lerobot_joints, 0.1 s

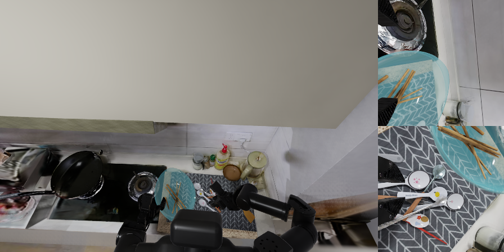R joints -59 -56 90 -113 -76 41 -19, 385 -132 109, 31 33 -89, 73 -68 1, 23. L joints 33 13 2 -139 8 45 -2, 376 231 182, 81 -11 -57, -16 -99 -3, 105. Camera -79 31 1390, 65 1 -76, 3 -100 2
{"right_j1.pos": -58.6, "right_j2.pos": -55.5, "right_j3.pos": 90.3, "right_j4.pos": -112.7, "right_j5.pos": -76.3, "right_j6.pos": 40.9, "right_j7.pos": -19.5, "right_grip.pos": 22, "left_j1.pos": 33.1, "left_j2.pos": 12.6, "left_j3.pos": 2.4, "left_j4.pos": -138.6, "left_j5.pos": 8.3, "left_j6.pos": 44.8, "left_j7.pos": -1.8, "left_grip.pos": 100}

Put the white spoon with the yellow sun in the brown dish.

{"right_j1.pos": -58.6, "right_j2.pos": -56.8, "right_j3.pos": 90.8, "right_j4.pos": -112.8, "right_j5.pos": -75.0, "right_j6.pos": 40.2, "right_j7.pos": -18.0, "right_grip.pos": 23, "left_j1.pos": 33.1, "left_j2.pos": 12.6, "left_j3.pos": 2.4, "left_j4.pos": -138.6, "left_j5.pos": 8.3, "left_j6.pos": 44.8, "left_j7.pos": -1.8, "left_grip.pos": 100}
